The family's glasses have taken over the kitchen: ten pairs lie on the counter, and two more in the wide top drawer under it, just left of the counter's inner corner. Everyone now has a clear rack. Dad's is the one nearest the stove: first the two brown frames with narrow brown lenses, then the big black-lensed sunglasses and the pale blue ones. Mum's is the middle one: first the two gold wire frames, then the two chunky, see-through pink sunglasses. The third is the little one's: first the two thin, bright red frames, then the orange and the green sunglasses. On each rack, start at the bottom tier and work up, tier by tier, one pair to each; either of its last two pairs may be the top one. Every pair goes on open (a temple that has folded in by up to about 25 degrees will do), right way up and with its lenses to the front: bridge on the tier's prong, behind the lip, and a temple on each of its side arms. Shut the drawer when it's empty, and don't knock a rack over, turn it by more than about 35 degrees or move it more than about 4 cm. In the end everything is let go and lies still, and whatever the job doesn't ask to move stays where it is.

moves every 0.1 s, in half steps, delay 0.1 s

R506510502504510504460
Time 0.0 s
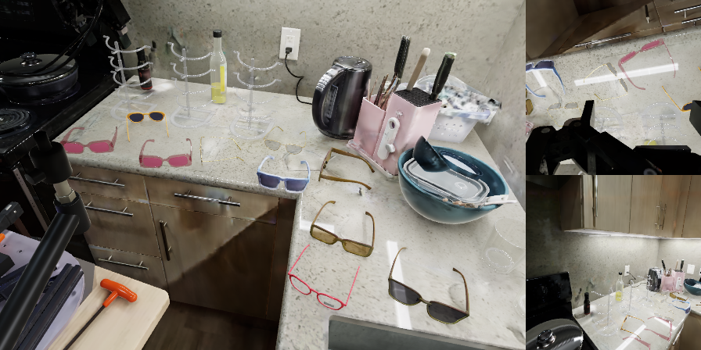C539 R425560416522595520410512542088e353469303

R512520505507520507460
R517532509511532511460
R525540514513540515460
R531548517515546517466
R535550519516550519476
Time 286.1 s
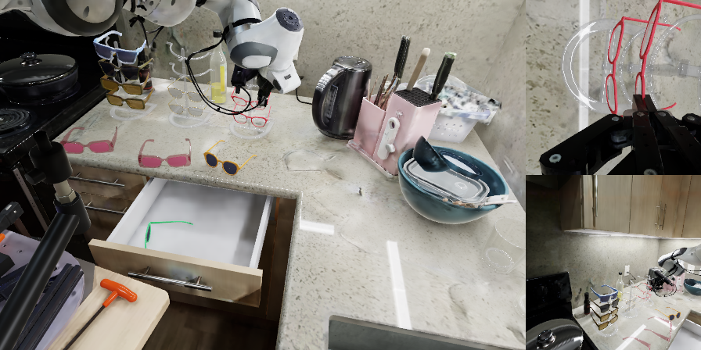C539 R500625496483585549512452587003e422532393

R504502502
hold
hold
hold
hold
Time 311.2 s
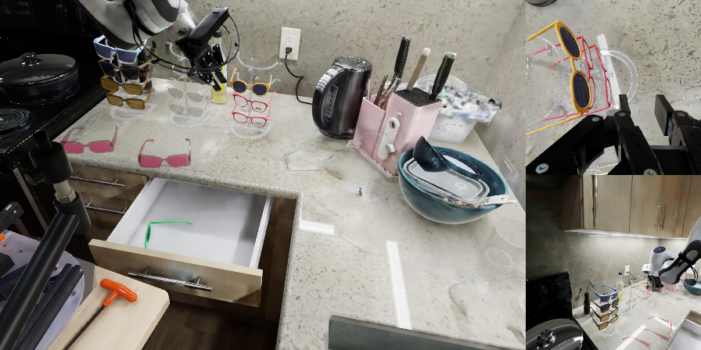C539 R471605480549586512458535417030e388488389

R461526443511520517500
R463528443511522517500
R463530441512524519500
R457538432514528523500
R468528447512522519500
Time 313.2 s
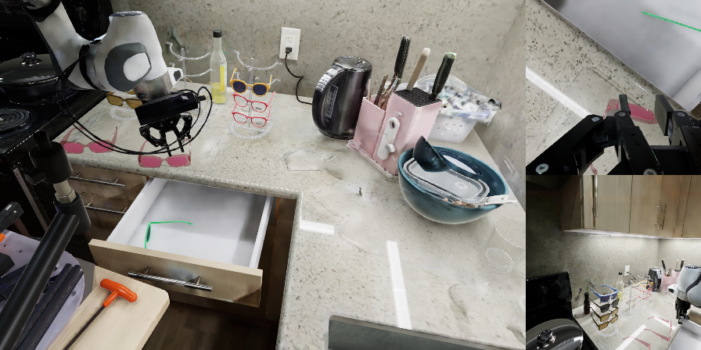C539 R445634433516599503411516458030e393480377

R474524456507526515500
R476528450505526512500
R474530448503528514500
R467538439503532516500
R475530456503526512500
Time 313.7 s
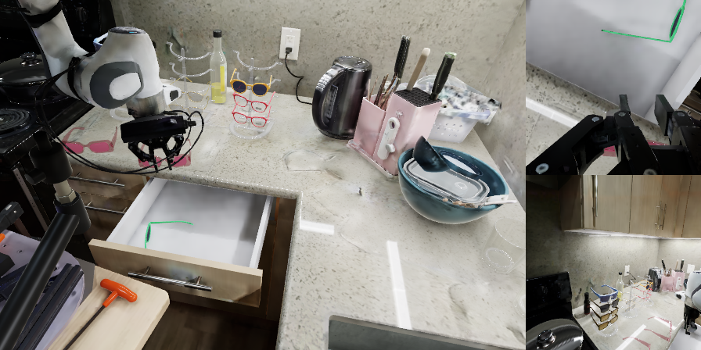C539 R438640422506600501404506473030e397481375

R478536454503526512500
R476544454501528512500
R474552450501530514500
R483544466501524510500
R488546475501520508500
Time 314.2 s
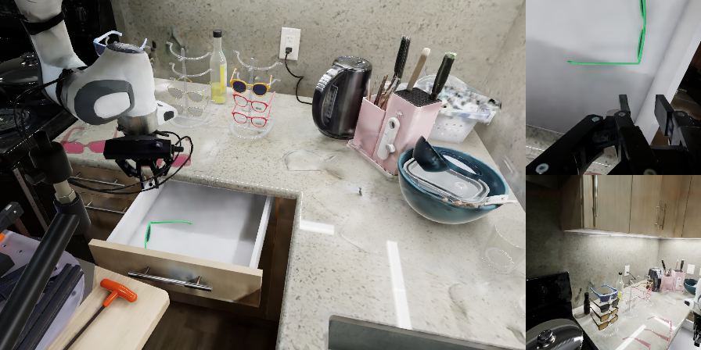C539 R432646411498600499401498487030e402482372

R493546485502518506500
R493548489504516504500
R495546492504514504500
R496540494502512502500
R502536498502512502500
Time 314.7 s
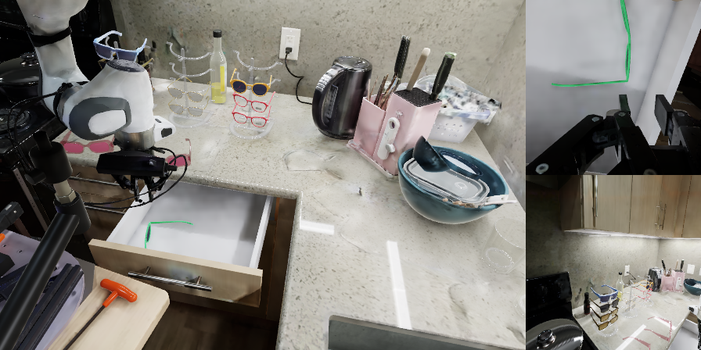C539 R429652406494600499400494493030e407485373

R504532504502510500500
R507532509504508500500
R509532509504508500500
R509534509504508500500
R511532511502508500500
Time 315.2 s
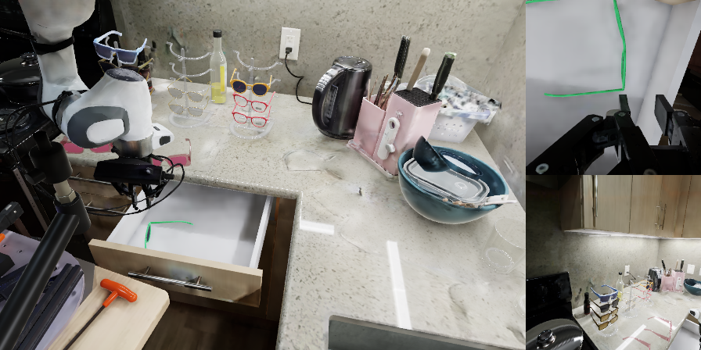C539 R427656404493600498400493495030e409488375

R511526513502508500500
R513522515502508500500
R513518515504506498500
R513516513504506498500
R513514513502506500500
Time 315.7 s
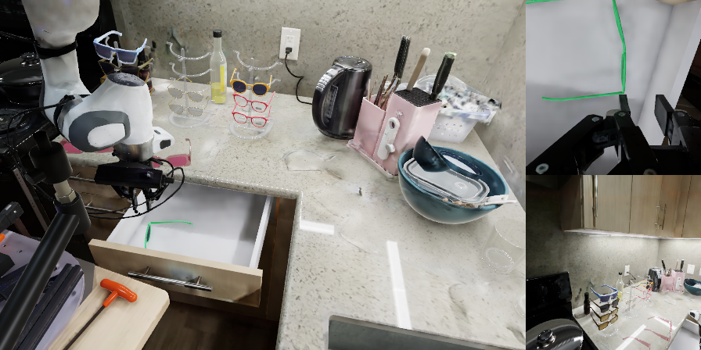C539 R427658404493600498400493495030e411490376

R511514511502506500500
R511512511
R507510507
R506506502
hold
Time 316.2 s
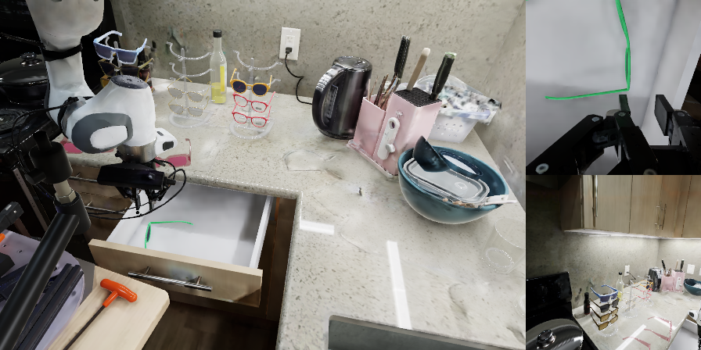C539 R428659406493600499400493499030e412491376

hold
hold
hold
hold
hold
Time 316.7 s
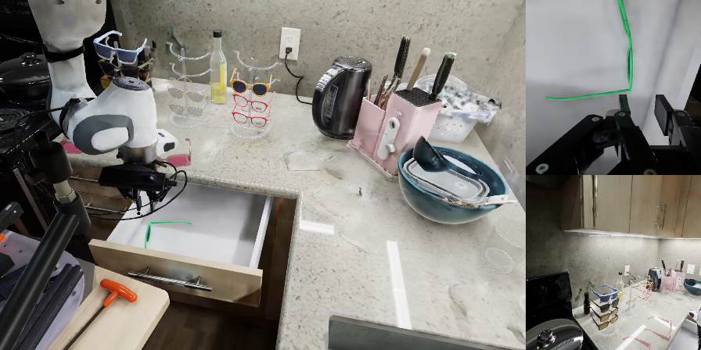C539 R429660406493600500400493498030e413492377

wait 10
R499524492
R499548486
R499556486500498500500
R501570488
R503572492
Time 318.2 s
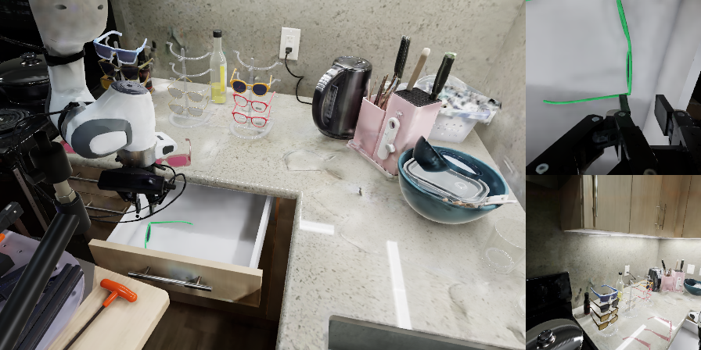C539 R428662405493600500400493498030e414494377

R506570498
R508564501
R508552503
R510546503
R510542503
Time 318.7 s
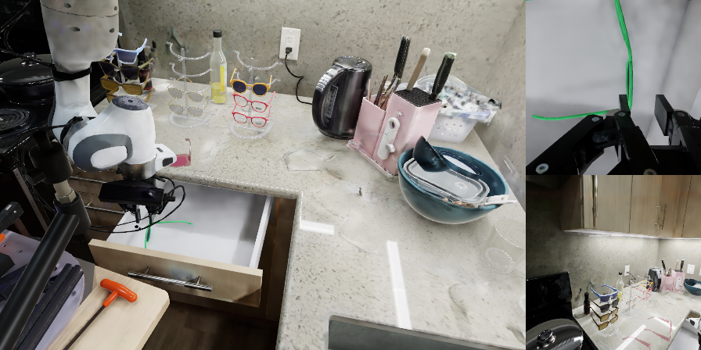C539 R427670404492600500400492498030e418501380

R508542501
R508544501
R506544498
R506540498
R508534499
